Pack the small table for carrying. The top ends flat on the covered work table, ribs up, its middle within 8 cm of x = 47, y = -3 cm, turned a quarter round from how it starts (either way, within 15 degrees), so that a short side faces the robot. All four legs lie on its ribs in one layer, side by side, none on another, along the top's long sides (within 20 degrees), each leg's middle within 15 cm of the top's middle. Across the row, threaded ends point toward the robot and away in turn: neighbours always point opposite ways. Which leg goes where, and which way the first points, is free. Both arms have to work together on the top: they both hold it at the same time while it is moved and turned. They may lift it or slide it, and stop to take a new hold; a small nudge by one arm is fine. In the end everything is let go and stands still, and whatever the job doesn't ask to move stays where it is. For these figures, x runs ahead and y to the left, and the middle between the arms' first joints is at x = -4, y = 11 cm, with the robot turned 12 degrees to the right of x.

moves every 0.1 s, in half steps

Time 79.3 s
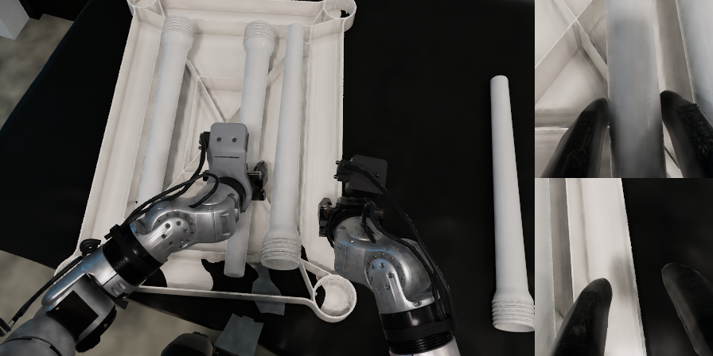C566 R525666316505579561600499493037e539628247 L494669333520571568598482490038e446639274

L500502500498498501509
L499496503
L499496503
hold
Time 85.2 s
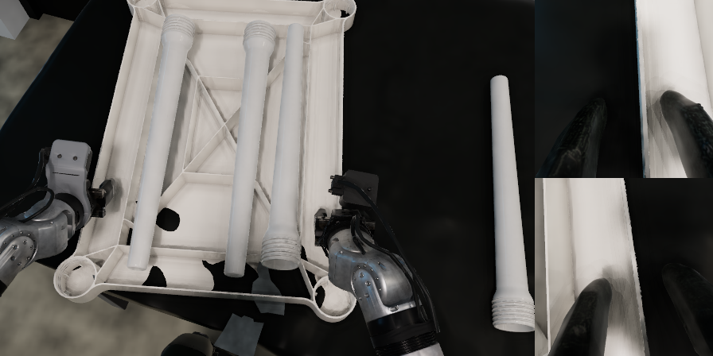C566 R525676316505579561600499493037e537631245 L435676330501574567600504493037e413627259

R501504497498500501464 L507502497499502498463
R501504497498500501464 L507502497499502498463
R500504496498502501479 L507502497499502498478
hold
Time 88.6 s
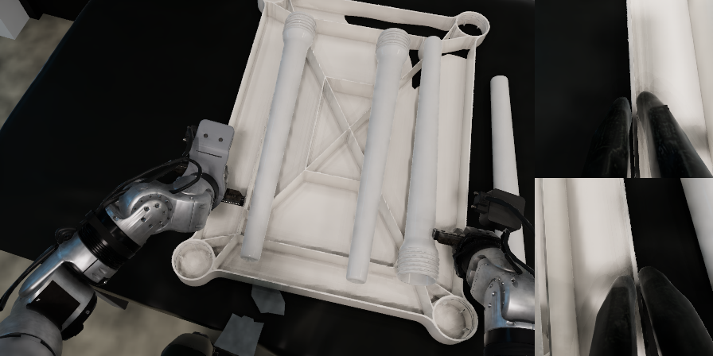C566 R568674307513582556597500478003e552620240 L483674334511577562597504477004e441636277

R522488512507500497499 L522488517507502497497
R518492512507500497499 L517492515507502497497
R515494511506500498499 L514492514507500497497
R513496510 L512494512507500497497
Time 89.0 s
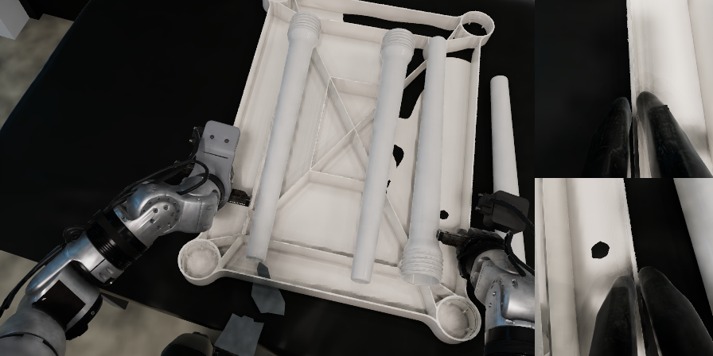C566 R570676308513581557597500477003e551620240 L484675335512577563597504477004e443636277

R512498508 L510498513506500498497
R510498509 L509500511506500498497
R509496507 L508496510
R507494506 L506496508
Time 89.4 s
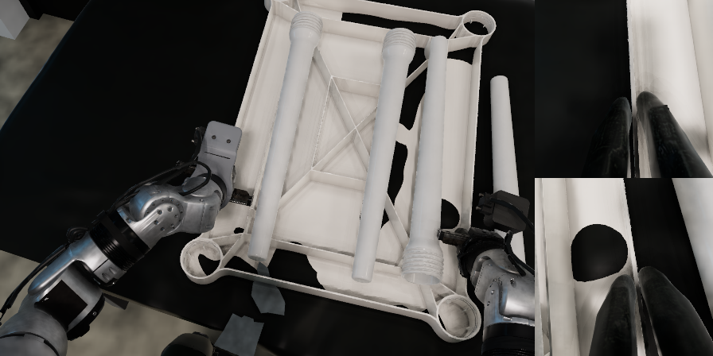C566 R571677308513581558597500477003e551620241 L485676335512576564597504477004e443636277

R507494506 L505494507
R507494506 L505494507
R507494506 L505494507
R506494504 L505494507
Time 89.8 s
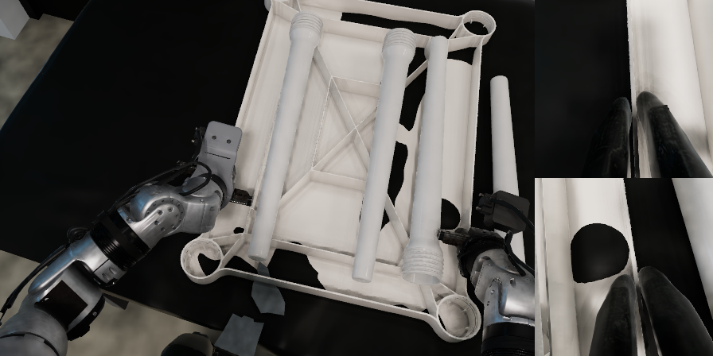C566 R571677308513581558597500477003e551620241 L485676335512576564597504477004e443636277

R506492504 L505494507
R507492506 L505494507
R506494504 L505494507
R506494504 L505494507
R504494505 L505494507
R503494503 L505494507
R503494503 L505494507
R503494503 L505494507
R503494503 L505494507
R503496503502500499535 L505494507504500498533
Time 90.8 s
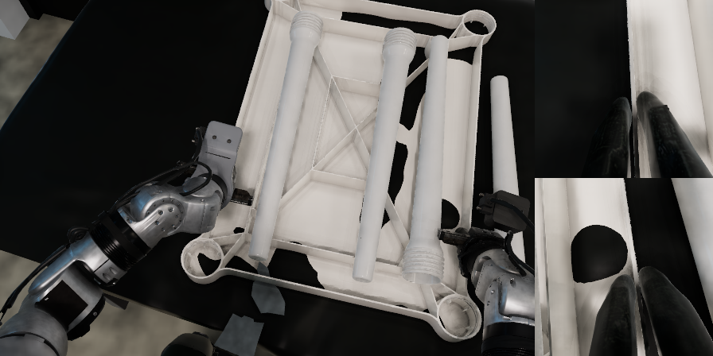C566 R571676309513580559597500478008e551620241 L485676336511576564597504478008e443636277

R503496503502500499535 L505494507504500498533
R498504496498502501524 L510494502500504496523
R497510493496502502505 L509494501500504496505
R495508493 L507496501
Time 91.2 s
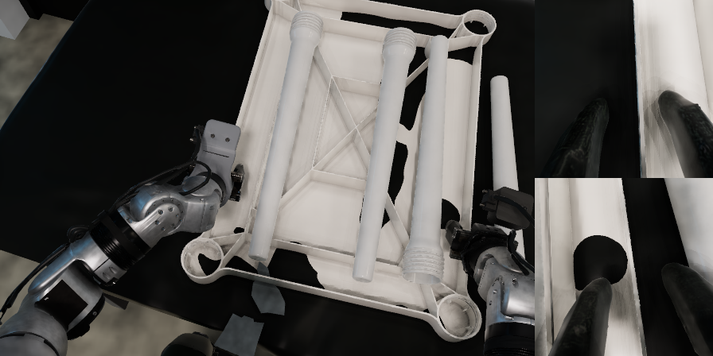C566 R572675310514579560597500478036e551620241 L484676336511575565598505478035e443636277

R498508494 L507496501
R496506495 L504496500
R497482499 L504480498
R497460499 L502464499502500499500
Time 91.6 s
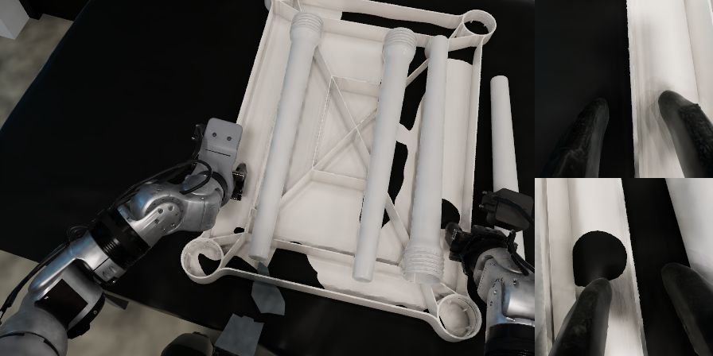C566 R571674309514579559597500477036e552619241 L485674336512575565597504477035e443636277

R510430492498498496500 L492438497507500497500
R520412485496496491500 L482420492511500495500
R533436475492494486500 L470432484513502495500
R533470471492492486500 L464458480512502493500
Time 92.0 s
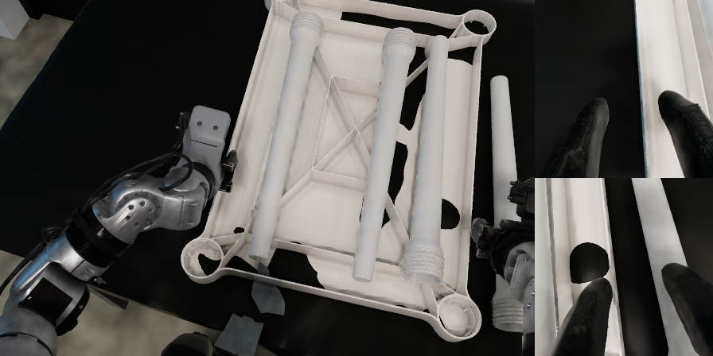C566 R577662305518580557597493479036e556614237 L482662335514570570597503477035e438634277

R535494470492494486500 L463476483510500494500
R533498475494494485500 L471478488510500494500
R527498482496496486500 L479480491508500494500
R522504486498496490518 L482486492507500495500
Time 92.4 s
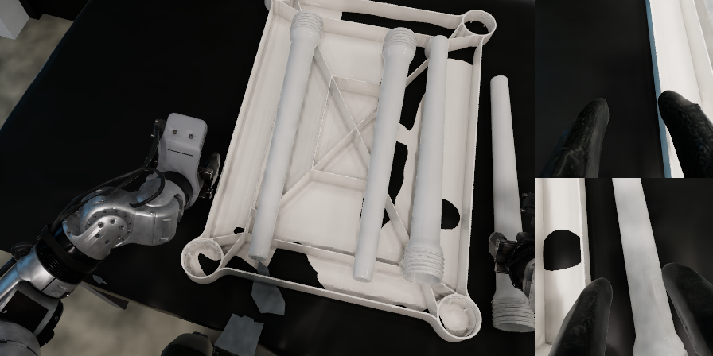C566 R581662301522581554597485482041e558612235 L476659333515565574597503477035e432635273

R518508490499498492518 L482490494
R518508490498500494509 L483494496503498497500
R518508490497500493500 L485494495
R518510490498500494500 L485496495503498497500
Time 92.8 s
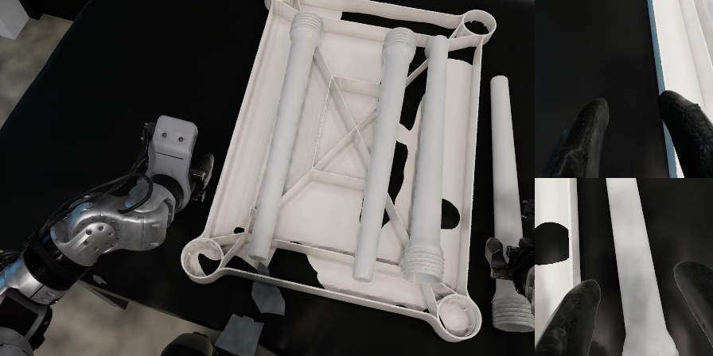C566 R583664299524581553597482484054e558613234 L474657332517564575597502477035e430635272

R518510490500500494500 L483496496
R516508491 L484496498504498498500
R509504496 L489498500
R507500497 L492500501
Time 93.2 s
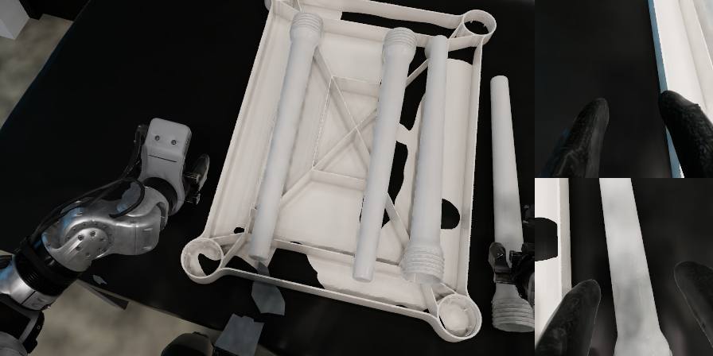C566 R585665298525581553597481484054e558613234 L473657331518562576597500477035e428635270

R506500498 L492500501
R506498498 L494502500
R506498500 L492502501
R504498500 L494502500
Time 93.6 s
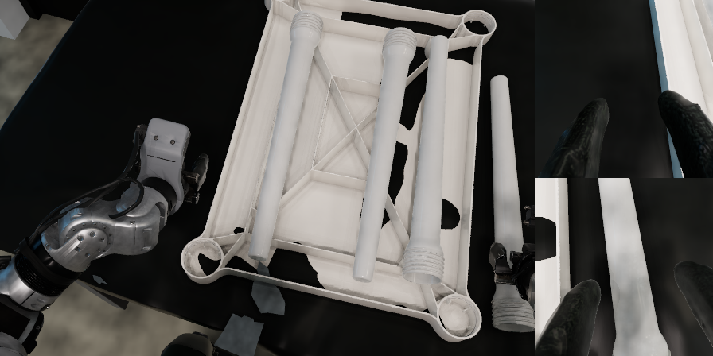C566 R585665298525581553597480484054e558613234 L473657332517562576597501477035e428635270

R504498498 L496502500
hold
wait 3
R502522499499500498500
R502540499
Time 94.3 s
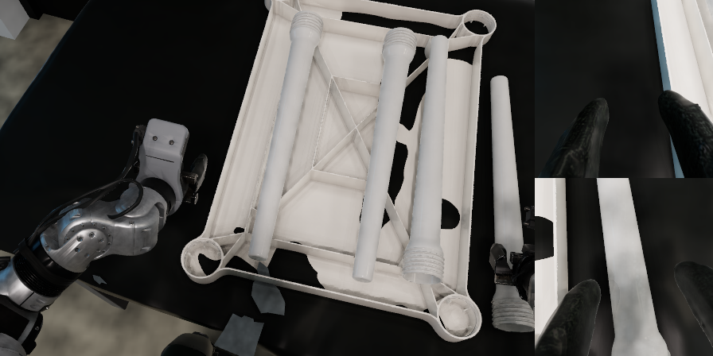C566 R585667298526581553597480484054e557614234 L473657332517562576597501478035e428635270

R504538498
R502534499
R500532500
R498532501
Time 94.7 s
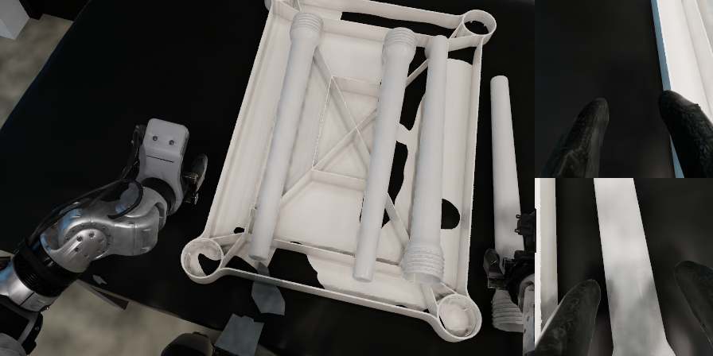C566 R586673298526581553596479483054e556616235 L473657332517562576597501478035e428635270

R499524498
R497520499
R496520500
R496522502
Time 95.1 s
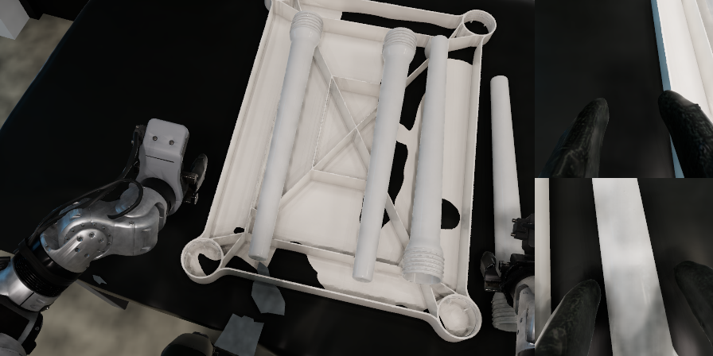C566 R586676298527580553596479483054e555618236 L473657332517562576597501478035e428635270

R496518500
R497514499
R495510504
R496512502
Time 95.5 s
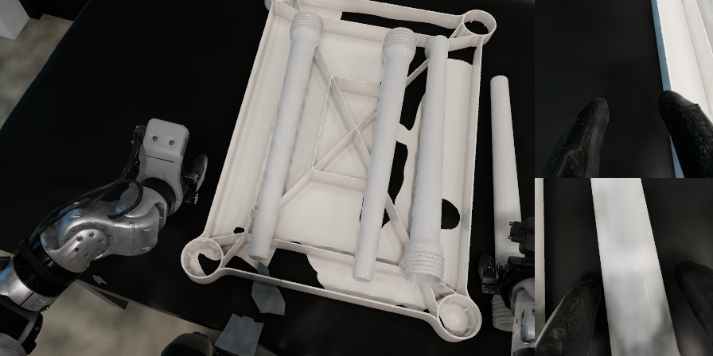C566 R586678298527581553596479483054e554619237 L473657332517562576597501478035e428635270

R494508502
R495502504
R493502505
R493502505500496500460
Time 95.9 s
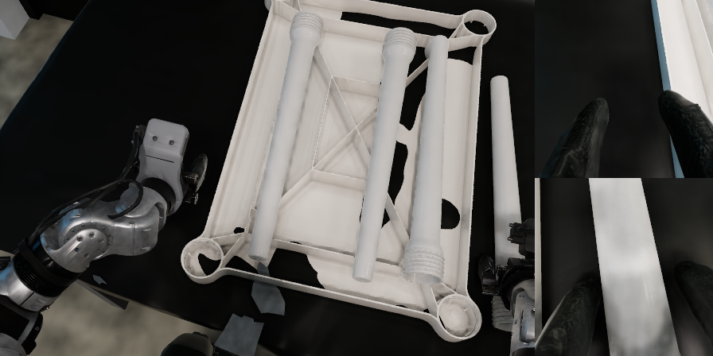C566 R586679297527581553596479483047e554619237 L473657332517562576597501478035e428635270

R493502505500496500460
R497502503500498500461
R496502502501498502463
R496500502501500502463
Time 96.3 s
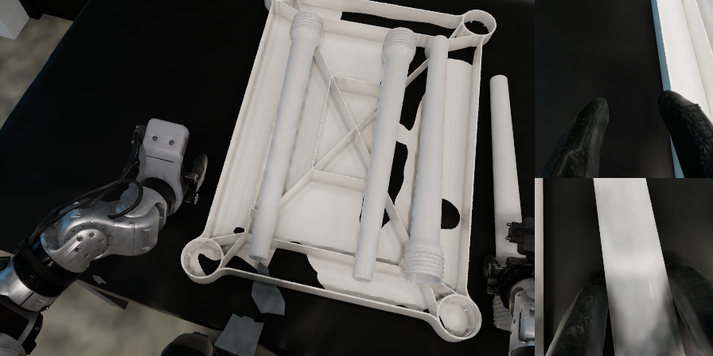C566 R586679298526581553596479484039e554619237 L473657332517562576597501478035e428635270

R498500501500500500463
hold
hold
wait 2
R499482498
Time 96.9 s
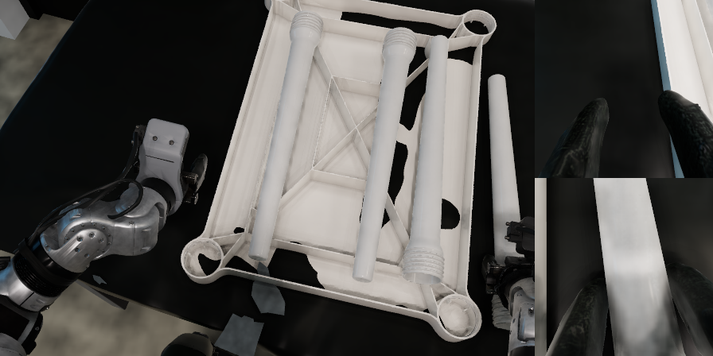C566 R586678298526581553597479484039e554619237 L473657332517562576597501478035e428635270

R500464500
R493434503
R492412506501500502490
R466406516502500506490
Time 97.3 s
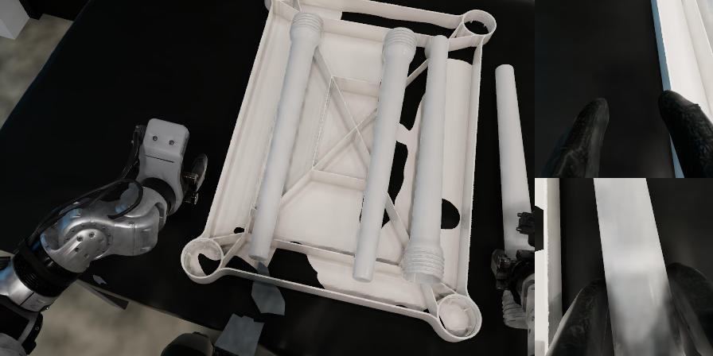C566 R585668298526581552596479484039e557615234 L473657332517562576597501478035e428635270

R439416525503500507490
R427432528504502509490
R431440527503502507490
R438448523505502507490
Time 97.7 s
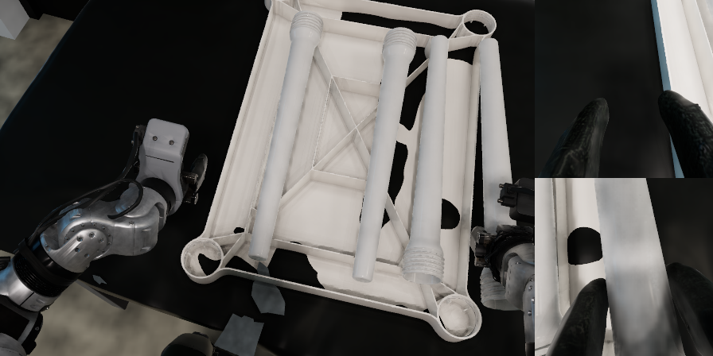C566 R573657302523582552597483484039e557613236 L473657332517562576597501478035e428635270

R433460526506502508490
R429466527506502508490
R428470530506502508490
R432478528505504507490
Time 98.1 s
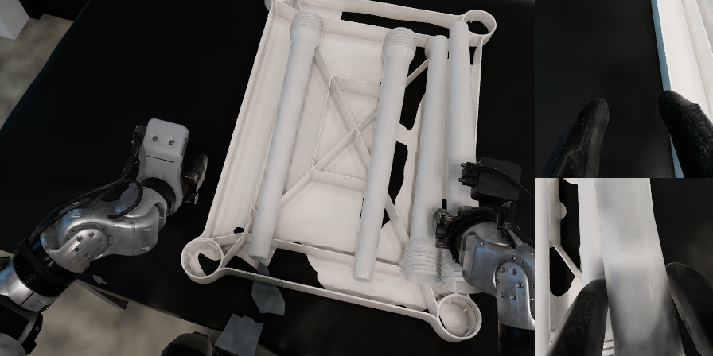C566 R559654306519583553598488483039e553616241 L473657332517562576597501478035e428635270

R429486527505504507490
R436490524505502507490
R439488525505502507490
R435490527505502507490e477506527
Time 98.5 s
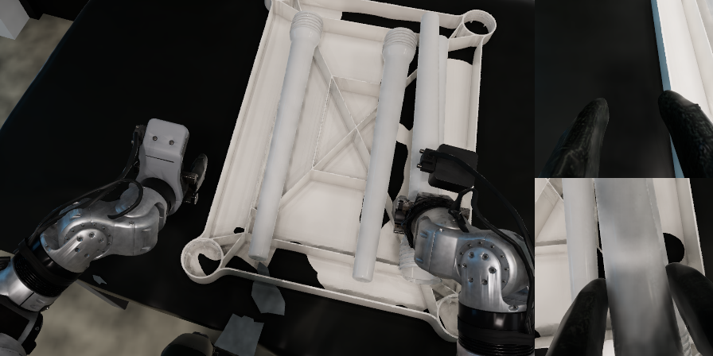C566 R547653311516583554598493481039e547621246 L473657332517562576597501478035e428635270

R443492524503502507490e482500520
R441496525503504507490
R426498526504502509490
R444496521503500507490
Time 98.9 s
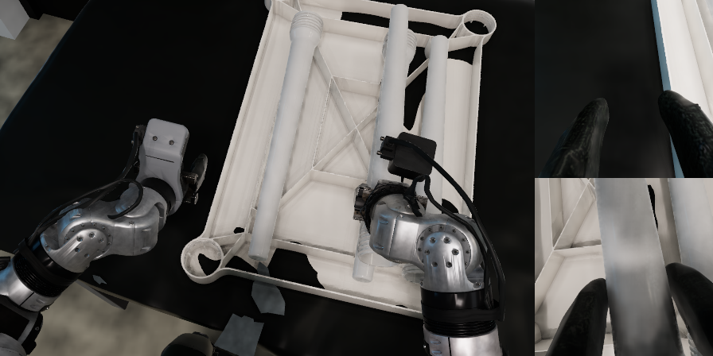C566 R535654314513583554598497480039e542622251 L473657332517562576597501478035e428635270

R450496521504502505490
R443496524504502505490
R425500529505502507490
R436502529504504505490
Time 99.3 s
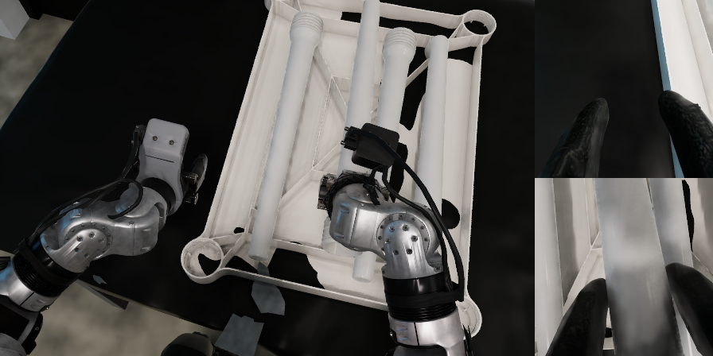C566 R524654318510583555598502480039e536623254 L473657332517562576597501478035e428635270

R455524521
R472538516
R485532511
R492528506
